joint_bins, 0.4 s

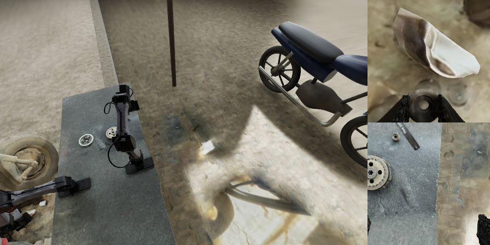R joints -13 78 98 -85 -6 -13, 275 -263 570, 44 1 -90, 1 -100 0, 94. L joints 101 157 85 -14 24 68, -9 637 52, 40 14 -90, 51 -86 9, 27. Camera -599 -332 1509, 56 -21 -81, -35 -94 0

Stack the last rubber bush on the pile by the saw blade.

128 128 128 128 128 128 255 121 54 81 101 130 131 59
